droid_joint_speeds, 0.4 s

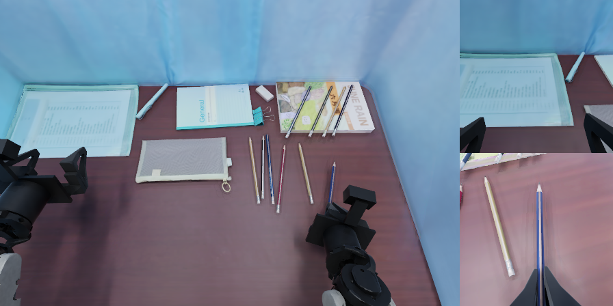R joints 38 -11 1 123 -26 -30 -28, 362 -290 38, 74 -22 -64, -29 -96 0, 6. L joints -31 3 3 -125 4 26 0, 446 256 141, 93 2 -37, 2 -100 -1, 89. Camera 250 -69 553, 43 -1 -90, -1 -100 0

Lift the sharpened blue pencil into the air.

[0.00, 0.00, 0.00, 0.01, 0.00, 0.00, 0.00, 1.00, 0.00, 0.00, 0.00, 0.00, 0.00, 0.00, 0.00, 0.04]
